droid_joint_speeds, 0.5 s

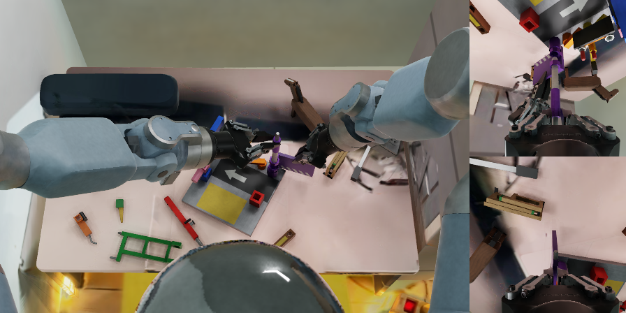R joints 45 71 -141 80 -79 -9 21, 526 -182 78, 18 38 -91, -91 42 0, 7. L joints -32 -71 104 -83 90 9 -8, 526 -130 171, 26 -78 -57, 95 32 0, 15. Camera 5 8 1215, 43 -5 -90, -11 -99 0

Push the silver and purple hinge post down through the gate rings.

[0.00, 0.00, 0.00, 0.00, 0.00, 0.00, 0.00, 1.00, 0.05, -0.02, 0.01, 0.05, 0.01, 0.03, 0.00, 1.00]
